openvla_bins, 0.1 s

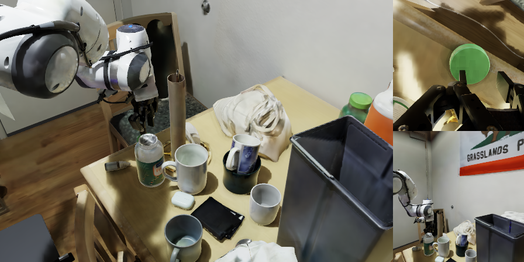R -158 -10 1128, 3 74 67, 41 -62 66, 40. Camera 782, 0 -76 -65

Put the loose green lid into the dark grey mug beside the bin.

128 127 128 128 128 128 243
